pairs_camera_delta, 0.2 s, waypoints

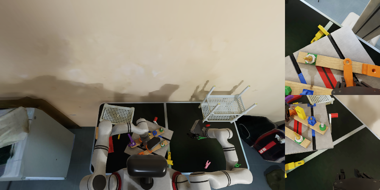R 354 279 1197, -33 19 93, 53 -77 35, 31. L 29 375 1186, 10 61 79, -80 52 -30, 22. Camera 1329, 0 -50 -87

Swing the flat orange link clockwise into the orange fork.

R: position x=+0 y=+0 z=+0 grip=+1 | L: position x=-6 y=+2 z=-2 rotation rx=+0.0 ry=+3.0 rz=+5.2 grip=-22
